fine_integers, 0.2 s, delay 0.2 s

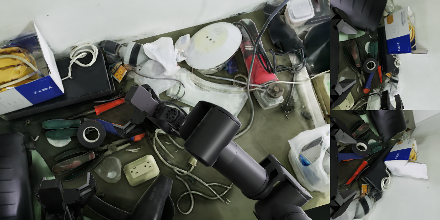R 495 47 137, 53 60 -60, 74 -67 -1, 107. L 361 227 133, 80 -13 -59, -15 -99 0, 107. Camera 180 17 1199, 25 -7 -96, -26 -96 0
49523,4715,13744,-23081,-10094,-11461,10660,36087,22664,13327,27309,-2085,13856,10660

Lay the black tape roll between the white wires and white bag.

47400,11847,10958,-23562,-13503,-11711,10660,36087,22664,13327,27309,-2085,13856,10660
